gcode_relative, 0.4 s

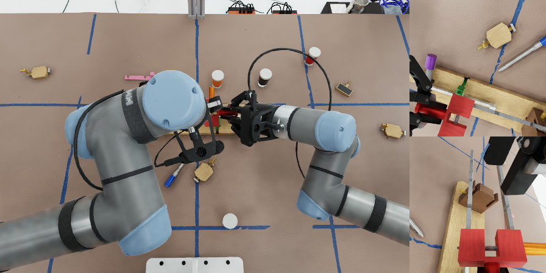R 493 -85 150, 45 64 -62, 80 1 59, 18. L 453 1 222, 36 -6 -93, -27 95 -17, 40. Camera 173 -11 813, 35 -2 -94, -2 -100 2

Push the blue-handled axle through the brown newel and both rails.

T1 G91 G1 X22.3 Y-26.3 Z-21.8 A0.0 B23.3 C-1.6 S0.0
T2 G91 G1 X-37.5 Y24.7 Z-39.3 A-14.4 B6.7 C29.0 S40.1
